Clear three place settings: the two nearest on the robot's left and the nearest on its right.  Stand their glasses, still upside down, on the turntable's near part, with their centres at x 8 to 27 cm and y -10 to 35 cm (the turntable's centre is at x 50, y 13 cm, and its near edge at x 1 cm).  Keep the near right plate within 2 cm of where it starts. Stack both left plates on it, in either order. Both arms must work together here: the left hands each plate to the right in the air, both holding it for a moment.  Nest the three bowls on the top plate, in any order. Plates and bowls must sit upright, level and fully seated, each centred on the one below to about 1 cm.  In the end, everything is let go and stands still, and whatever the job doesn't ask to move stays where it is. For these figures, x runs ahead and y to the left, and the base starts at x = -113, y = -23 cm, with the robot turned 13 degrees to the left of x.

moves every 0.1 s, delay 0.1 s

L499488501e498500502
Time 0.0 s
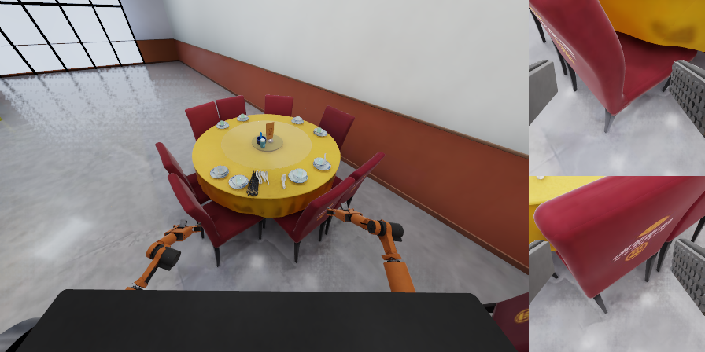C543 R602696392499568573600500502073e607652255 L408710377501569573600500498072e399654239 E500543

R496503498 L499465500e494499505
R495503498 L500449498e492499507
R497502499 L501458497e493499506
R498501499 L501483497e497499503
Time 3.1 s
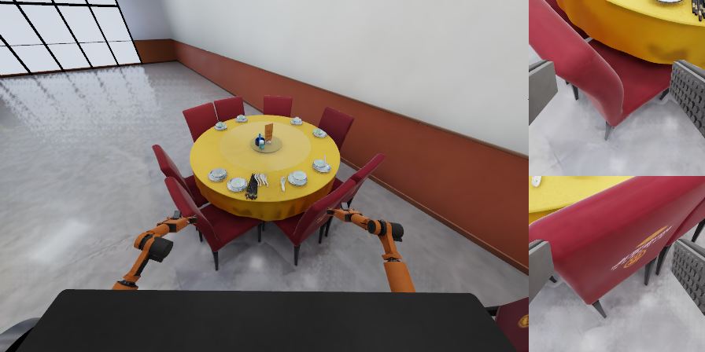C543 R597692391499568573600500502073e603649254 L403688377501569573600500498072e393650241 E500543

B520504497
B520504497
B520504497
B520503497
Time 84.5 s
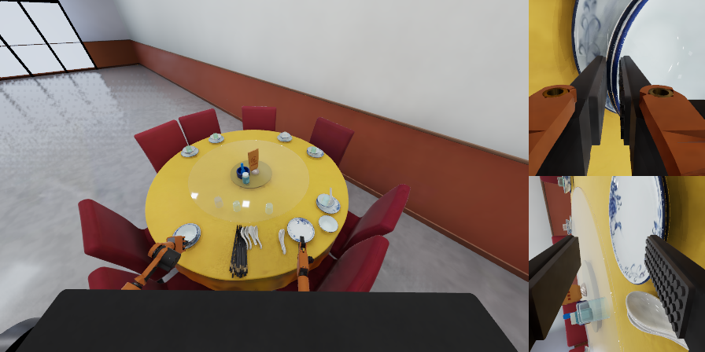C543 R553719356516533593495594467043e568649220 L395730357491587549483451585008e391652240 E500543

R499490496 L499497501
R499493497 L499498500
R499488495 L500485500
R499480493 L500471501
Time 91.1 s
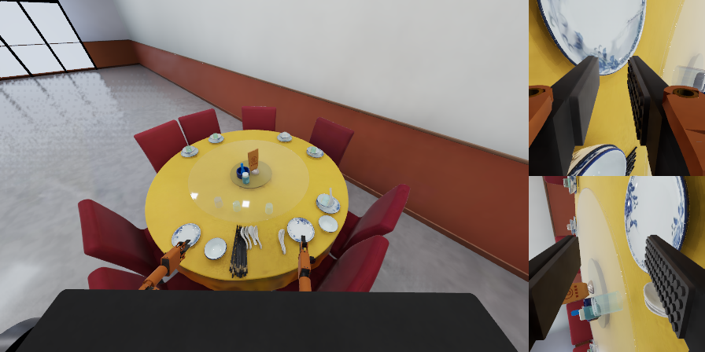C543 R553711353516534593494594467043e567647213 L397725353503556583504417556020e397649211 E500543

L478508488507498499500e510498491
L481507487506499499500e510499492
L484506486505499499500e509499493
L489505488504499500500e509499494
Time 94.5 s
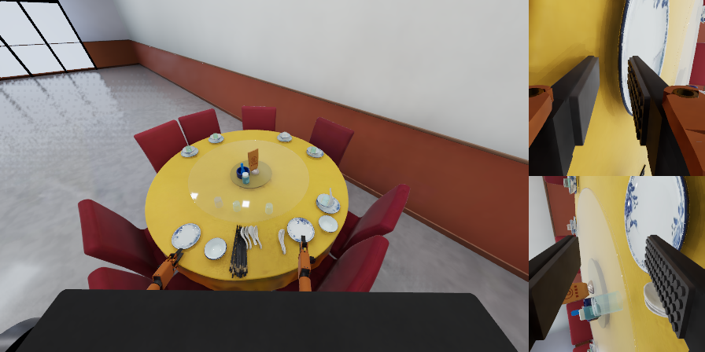C543 R553711353516534593494594467043e567647213 L389736348503547588501412547020e406651215 E500543

L500504500
L500504500
L500500500
L500500500
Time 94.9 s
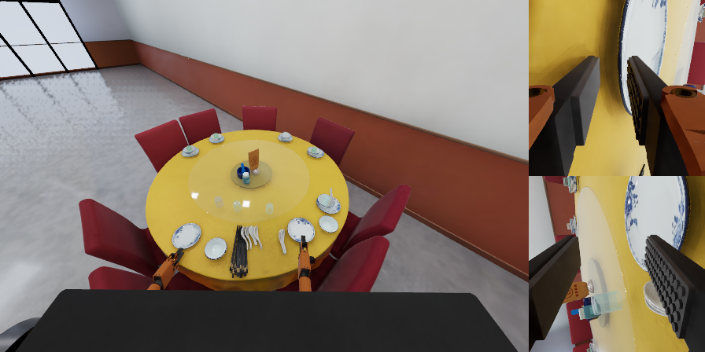C543 R553711353516534593494594467043e567647213 L389736349503546589501411546019e406651216 E500543

L500501499
hold
L500499504
L500497508
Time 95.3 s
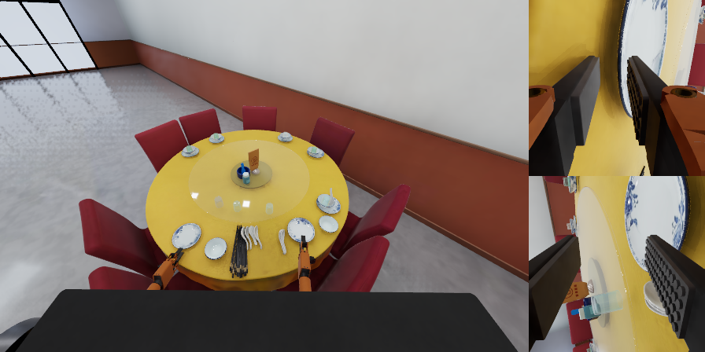C543 R553711353516534593494594467043e567647213 L389736349503547588501412547019e406651216 E500543

L501498510
L501500511
L500500511
L500500511
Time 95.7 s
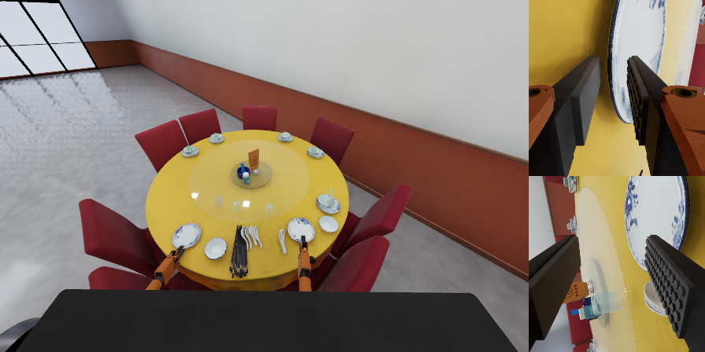C543 R553711353516534593494594467043e567647213 L389736353503547588501412547019e406652219 E500543

L500500507501500500491
L500500502501500500491
L500500500500500500488
L500500500500500500492
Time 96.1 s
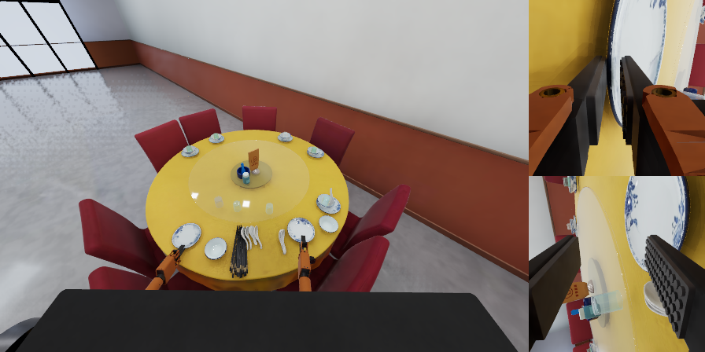C543 R553711353516534593494594467043e567647213 L389737354503547588501412547005e406652221 E500543

hold
hold
hold
hold
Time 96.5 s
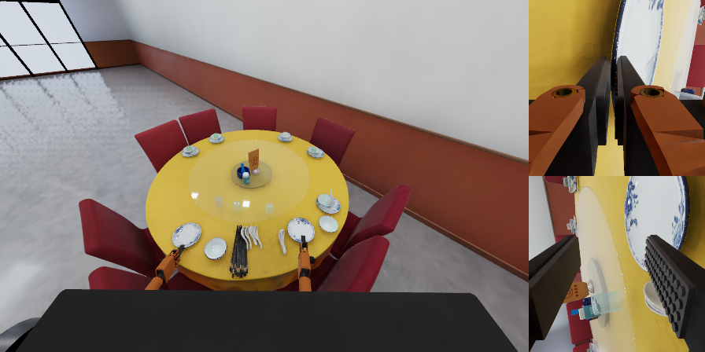C543 R553711353516534593494594467043e567647213 L389736355503546589500411546003e406652220 E500543

L500490500
L501479501
L500463500504500500498
L500450500507500500499
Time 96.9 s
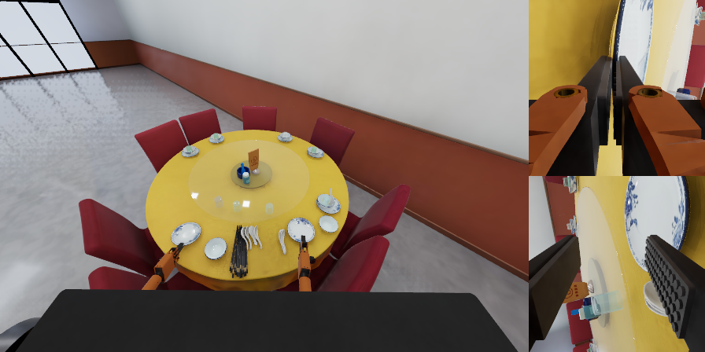C543 R553711353516534593494594467044e567647213 L389724355502543590501410543002e404650214 E500543

L500446500508500500499
L500446499509501500499
L501458499507501500499
L500471500505500499499
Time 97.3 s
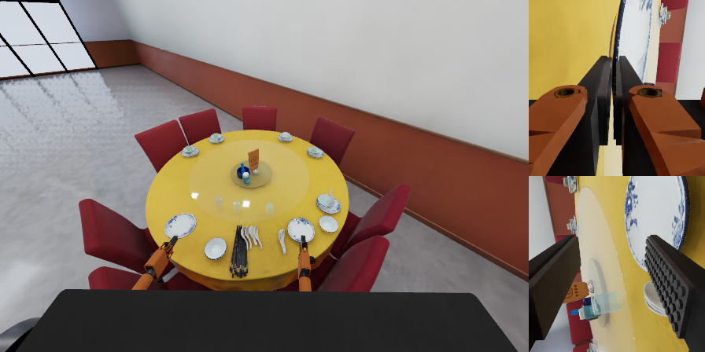C543 R553711353516534593494594467044e567647213 L388706355503534594502406534002e403648207 E500543

L500486500
L501496500
hold
hold
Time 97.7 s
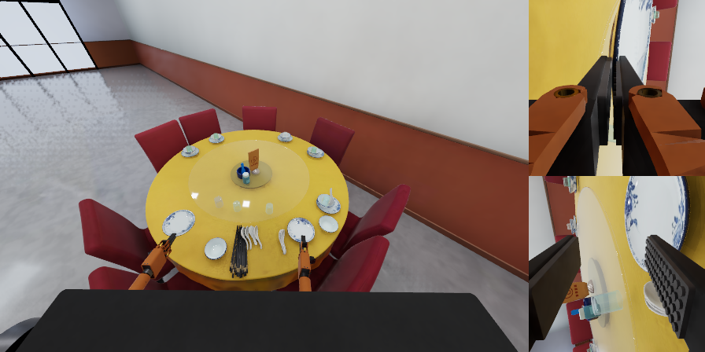C543 R553711353516534593494594467044e567647213 L389703355503532595501405532002e402648206 E500543

L508500505500502499499e498501503
L533501517501506497499e496504513
L564501531502512496499e492508527
L591499539502517494499e489510539
L609497539502522495499e487510549
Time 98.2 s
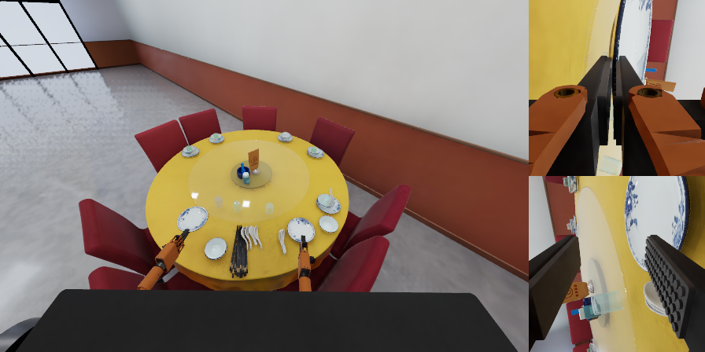C543 R553711353516534593494594467044e567647213 L414704365520530593500405531002e399650216 E500543

L620495532502525496499e486508556
L621495520502527499499e486504559
L614497507501527501499e487500560
L599502495501525504499e488497557
